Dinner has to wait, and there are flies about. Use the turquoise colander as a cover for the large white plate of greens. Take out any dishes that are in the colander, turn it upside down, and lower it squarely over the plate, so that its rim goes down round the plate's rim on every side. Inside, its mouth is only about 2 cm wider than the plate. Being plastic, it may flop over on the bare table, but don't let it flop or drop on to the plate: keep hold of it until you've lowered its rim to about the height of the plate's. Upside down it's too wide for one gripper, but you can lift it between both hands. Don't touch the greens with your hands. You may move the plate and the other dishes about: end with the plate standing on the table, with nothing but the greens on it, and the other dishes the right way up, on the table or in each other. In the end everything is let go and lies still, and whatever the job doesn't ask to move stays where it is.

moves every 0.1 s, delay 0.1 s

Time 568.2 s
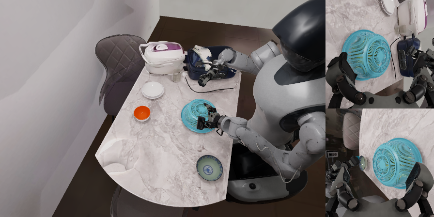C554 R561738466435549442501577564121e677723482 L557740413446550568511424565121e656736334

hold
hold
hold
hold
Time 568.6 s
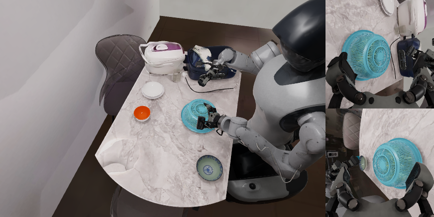C554 R561738466435549442501577564121e676723482 L557740413446550568511424565121e656736334

hold
hold
hold
hold
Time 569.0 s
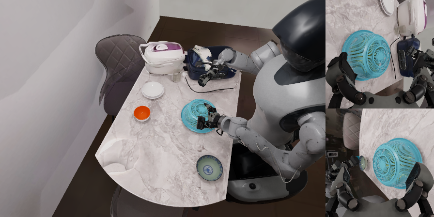C554 R561738466435549442501577564121e676723482 L557740413446550568511424565121e656736334

done
